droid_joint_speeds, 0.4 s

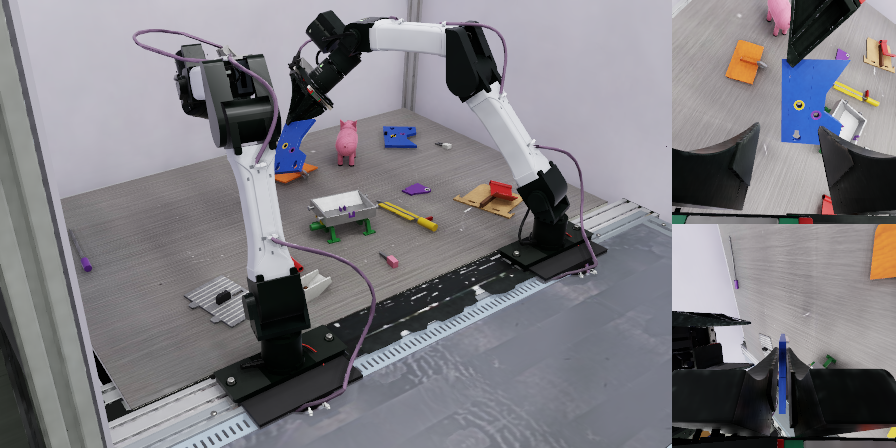R joints 19 132 127 -48 -34 40, 480 -18 179, 29 70 -65, -3 -68 -74, 8. L joints -13 114 95 -27 52 21, 446 74 184, 25 -87 -43, -88 -39 29, 66. Camera -726 720 745, 71 -50 -50, -58 -82 0

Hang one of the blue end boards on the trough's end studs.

[0.38, -0.19, -0.09, -0.30, 0.78, 0.21, 1.00, 0.00, -0.01, -0.02, 0.03, 0.00, -0.02, 0.27]
